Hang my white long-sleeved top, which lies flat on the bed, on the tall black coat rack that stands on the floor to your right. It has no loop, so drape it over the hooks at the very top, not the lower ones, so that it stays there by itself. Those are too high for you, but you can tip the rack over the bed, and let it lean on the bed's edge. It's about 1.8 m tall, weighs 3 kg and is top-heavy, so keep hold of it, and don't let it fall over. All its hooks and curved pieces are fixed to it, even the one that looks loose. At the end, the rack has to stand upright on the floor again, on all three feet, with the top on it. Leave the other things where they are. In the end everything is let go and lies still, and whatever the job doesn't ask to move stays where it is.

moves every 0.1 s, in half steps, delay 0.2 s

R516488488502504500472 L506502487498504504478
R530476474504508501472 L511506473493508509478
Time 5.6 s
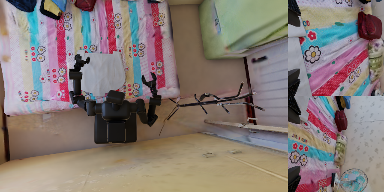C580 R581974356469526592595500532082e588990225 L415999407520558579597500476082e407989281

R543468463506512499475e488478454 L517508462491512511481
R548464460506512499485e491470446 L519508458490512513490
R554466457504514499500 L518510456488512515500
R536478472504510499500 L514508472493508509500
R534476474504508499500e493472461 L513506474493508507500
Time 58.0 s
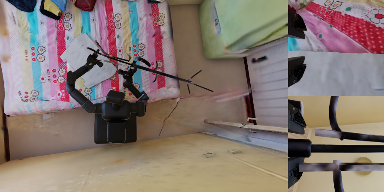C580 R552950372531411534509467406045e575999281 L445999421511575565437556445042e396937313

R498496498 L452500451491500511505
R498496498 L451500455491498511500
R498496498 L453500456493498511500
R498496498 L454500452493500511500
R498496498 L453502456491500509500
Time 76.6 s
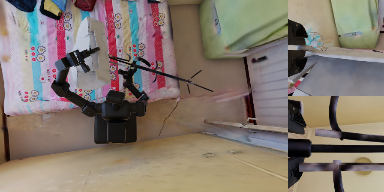C580 R552950372531411534509467406045e575999281 L465870377563557552438578491009e393896299

L508522503497500508492
L508524503499500510492
L508524503499500510492
L508522501497500510492
L506518503497500508492
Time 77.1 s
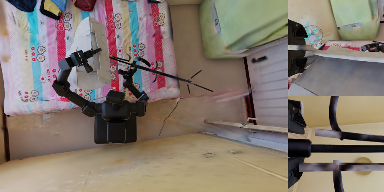C580 R552950372531411534509467406045e575999281 L468875377558563552431572490009e394895300

L506518503499502508492
L506520503499500508492
L504520502497500508492
L504516502
L502508502
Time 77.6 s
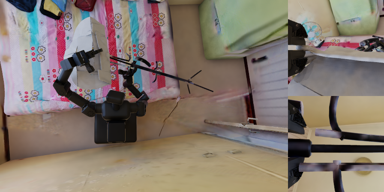C580 R552950372531411534508467406045e575999281 L469879378555566551427568489009e395894301

L500506502
L500506502
L500506502
L500506502
L500506502
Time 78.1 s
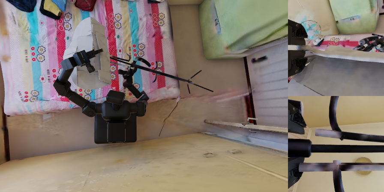C580 R552950372531411534508467406045e575999281 L469879378554567550427567489009e396894302

L500504502
hold
hold
hold
hold
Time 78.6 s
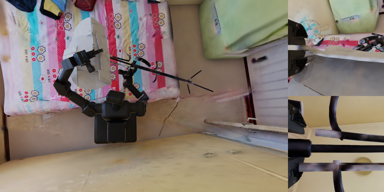C580 R552950372531411534508467406045e575999281 L469880378554568550426567489009e396894302

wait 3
L492494499500500498492
L484488498
L472476496501500496492
L467466494503500494492
L465460493503498492492
L465460491503498492492
L465458491503500490492
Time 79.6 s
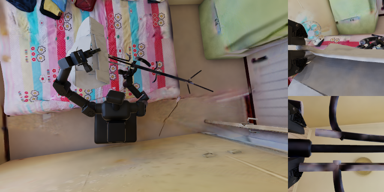C580 R552950372531411534509467406045e575999281 L464876377555566550428568489009e396894301

L465458491504500488492
L470466494503500490492
R500496498 L478474495503500494492e500486488
R500496498 L490484497e500486488
R500496498 L494490497
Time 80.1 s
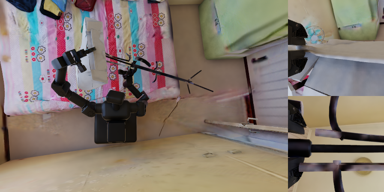C580 R552950372531411534509467406045e575999281 L456868376560562551433574490009e395893300

R500496498 L498494498
R500496498 L500496498
L500496498
L500496498
L500496498
